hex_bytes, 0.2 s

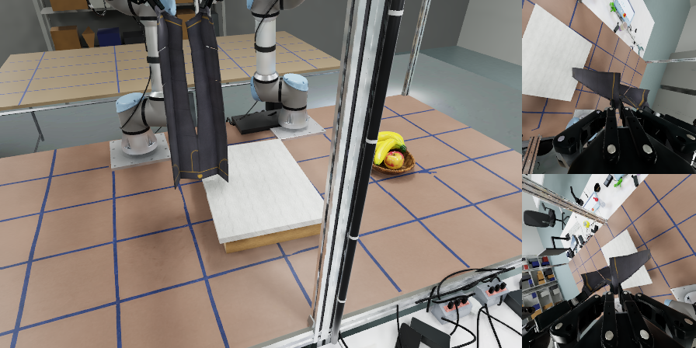R -275 164 1048, 56 82 -9, -81 57 14, 12. L -152 166 1086, -42 82 -39, -60 -57 -56, 10. Camera 815, 0 55 83, 100 0 0

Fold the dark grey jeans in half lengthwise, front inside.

8877F28077FD89A8DEFF288A8127FB7FE898726FFF
